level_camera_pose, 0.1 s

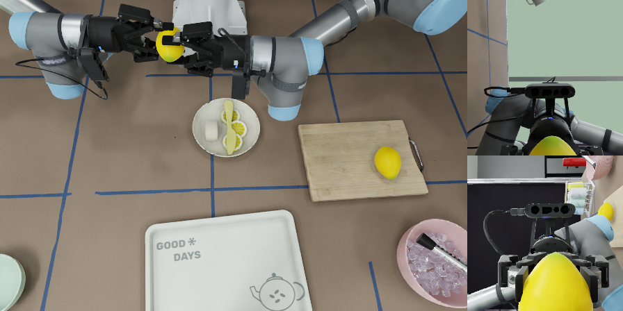R -113 496 503, 100 1 -1, -1 100 0, 54. L -115 496 468, -100 0 1, 0 -100 0, 55. Camera 801, 4 91 41, 100 -5 0
R472624376600501499499600500054 L471624367400500501500400500055

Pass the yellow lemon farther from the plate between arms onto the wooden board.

R472624376600501500499600500088 L471624367400500501500400500015
